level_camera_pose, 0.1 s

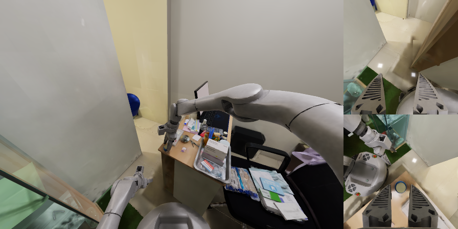R -36 611 493, -22 98 -3, -33 -5 94, 67. L -213 859 368, -1 89 46, 100 2 0, 119. Base. Camera 642, 0 54 84, 100 -1 0
R491653373478598497467495594067 L447715342499589546600502500119 B500500500

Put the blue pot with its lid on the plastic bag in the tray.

R491653373478598497467495594066
